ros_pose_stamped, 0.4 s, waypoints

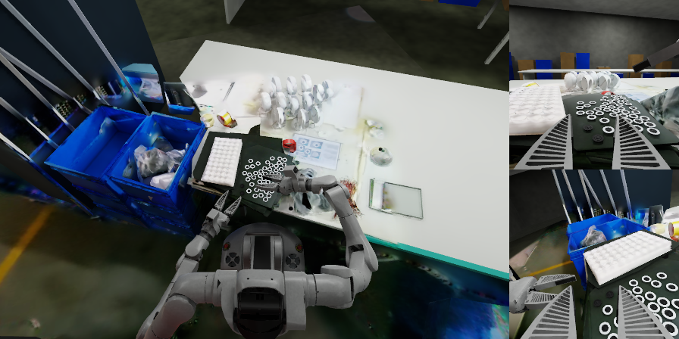R 530 0 224, 30 86 -42, 87 -43 -25, 64. L 492 146 139, 88 -46 -10, -46 -89 0, 64. Camera -129 -7 1376, 54 3 -84, 2 -100 -3
right_pose: {position: {x: 0.5301, y: 0.0000, z: 0.2245}, orientation: {x: -0.748, y: -0.387, z: -0.391, w: 0.371}}
right_gripper: {position: 0.0642}
left_pose: {position: {x: 0.4921, y: 0.1460, z: 0.1389}, orientation: {x: 0.721, y: -0.175, z: 0.650, w: 0.161}}
left_gripper: {position: 0.0639}

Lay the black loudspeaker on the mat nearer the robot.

finished: true
